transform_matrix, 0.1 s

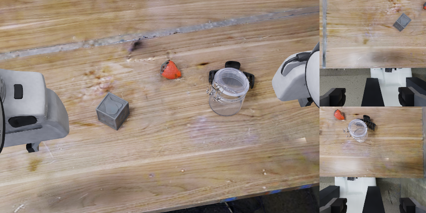R 331 -249 313, 2 1 -100, 1 -100 -1, 61. L 332 251 311, 1 -1 -100, -1 -100 1, 62. Camera 27 78 880, 51 -9 -86, -18 -98 0
right matrix: 1.000 0.009 0.018 0.331 0.009 -1.000 0.007 -0.249 0.018 -0.006 -1.000 0.313; gripper: 0.061
left matrix: 1.000 -0.009 0.008 0.332 -0.008 -1.000 -0.007 0.251 0.008 0.006 -1.000 0.311; gripper: 0.062

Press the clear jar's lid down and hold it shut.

right matrix: 0.988 0.151 0.038 0.346 0.148 -0.987 0.054 -0.246 0.046 -0.048 -0.998 0.305; gripper: 0.016
left matrix: 0.991 0.134 -0.018 0.344 0.133 -0.990 -0.053 0.225 -0.025 0.050 -0.998 0.305; gripper: 0.017
